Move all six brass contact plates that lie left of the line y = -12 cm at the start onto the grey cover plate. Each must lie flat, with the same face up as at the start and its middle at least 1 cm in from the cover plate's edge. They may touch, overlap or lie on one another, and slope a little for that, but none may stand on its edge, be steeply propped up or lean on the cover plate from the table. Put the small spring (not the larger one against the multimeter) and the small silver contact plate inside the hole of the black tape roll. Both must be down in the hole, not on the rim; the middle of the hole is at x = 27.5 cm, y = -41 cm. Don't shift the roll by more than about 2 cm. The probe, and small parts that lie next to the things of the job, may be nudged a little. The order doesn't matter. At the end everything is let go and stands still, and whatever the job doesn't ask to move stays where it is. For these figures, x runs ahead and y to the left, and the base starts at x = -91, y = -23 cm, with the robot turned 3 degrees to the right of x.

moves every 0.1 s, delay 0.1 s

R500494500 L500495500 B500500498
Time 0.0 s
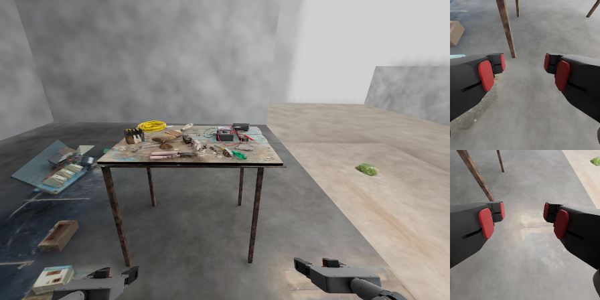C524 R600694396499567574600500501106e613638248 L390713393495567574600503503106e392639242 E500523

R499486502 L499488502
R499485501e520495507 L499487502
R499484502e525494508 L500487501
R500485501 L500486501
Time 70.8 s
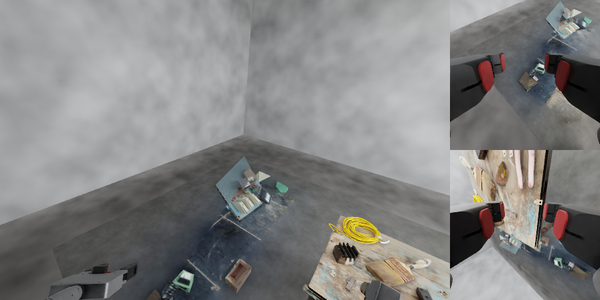C523 R627691351540576551448565444106e619635244 L392706395496567574600503503106e397638244 E500523

R499510496e494501490
R499509496501501498500
R499508497
R500507498501500498500
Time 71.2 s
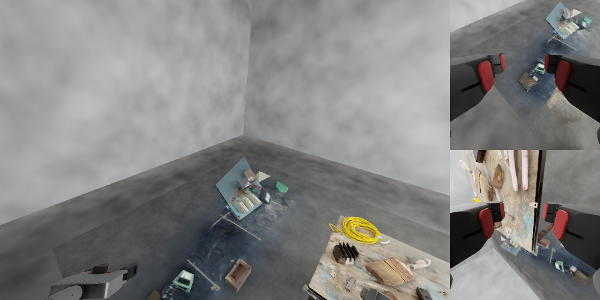C523 R627695350543574551449567446106e618636241 L392706395496567574600503503106e397638244 E500523

R500504499
R500503499
R500504499500501499500
R500505498
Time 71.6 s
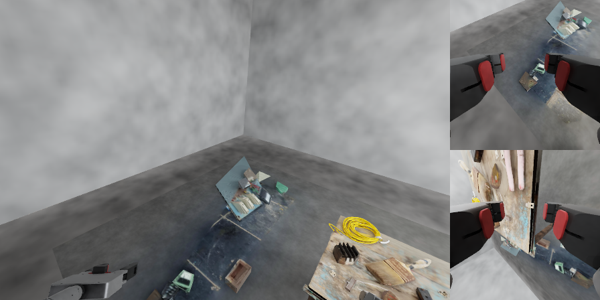C523 R627698349545573551450568446106e618636239 L392706395496567574600503503106e397638244 E500523

R500505498
R500503499501500499500
R499503499
R500503499
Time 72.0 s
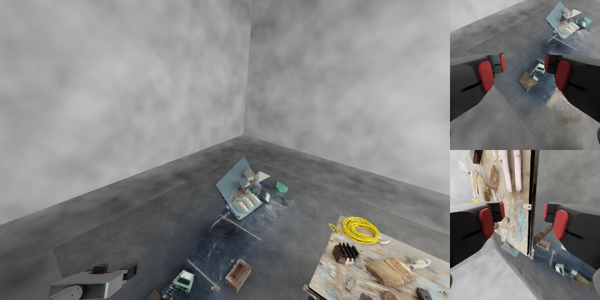C523 R627700348545573552450569447106e617636239 L392706395496567574600503503106e397638244 E500523

R500503499
R500503499500501499500
R500502500
R499503499
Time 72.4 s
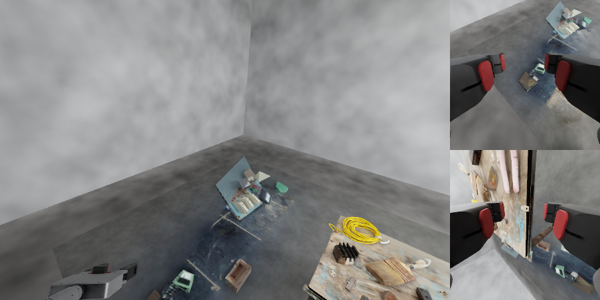C523 R627701347546572551451569447106e617636238 L392706395496567574600503503106e397638244 E500523

R499502499501500499500
R500503499
R500503499
R500502499
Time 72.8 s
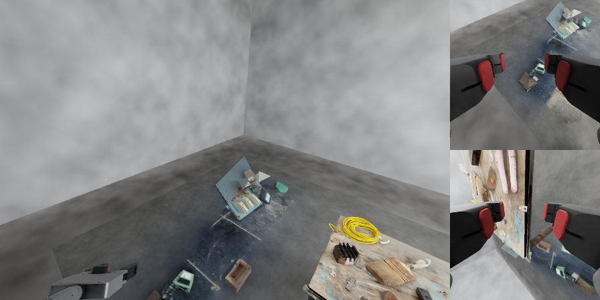C523 R627703347547571552451570448106e617636237 L392706395496567574600503503106e397638244 E500523

R500502499500500499500
hold
hold
hold
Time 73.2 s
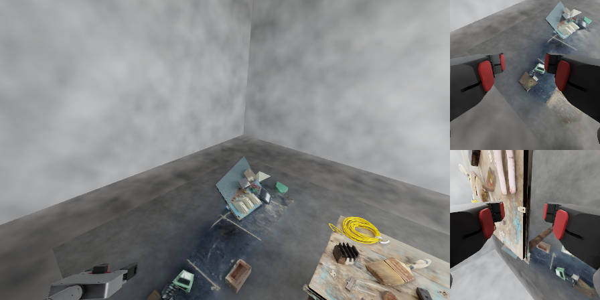C523 R627704347548571552452570448106e617636237 L392706395496567574600503503106e397638244 E500523

hold
R499500501500500500460
R500500501500500500460
R500500500500500500460
R500500500500500500460
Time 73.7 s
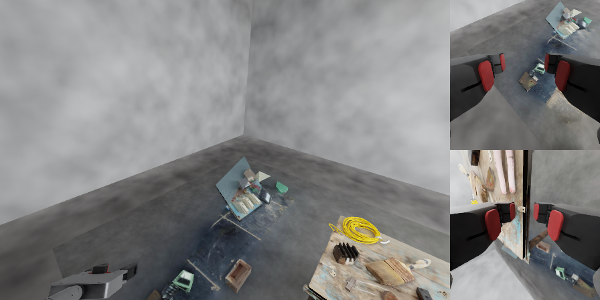C523 R627703347548571552452571448011e616636237 L392706395496567574600503503106e397638244 E500523

hold
hold
R500500500500500500496
hold
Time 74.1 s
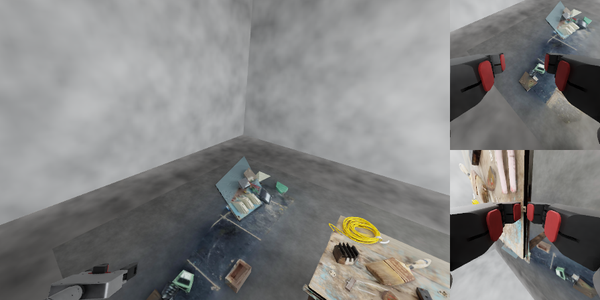C523 R627703347548571552452571448003e616636237 L392706395496567574600503503106e397638244 E500523

hold
hold
hold
hold
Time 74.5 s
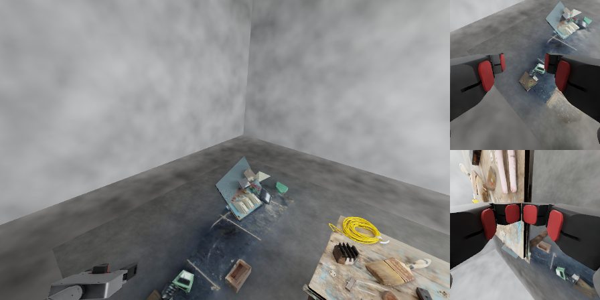C523 R627703347548571552452571448001e616636237 L392706395496567574600503503106e397638244 E500523

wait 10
R499494500
R499488499
R499486499
R499487499
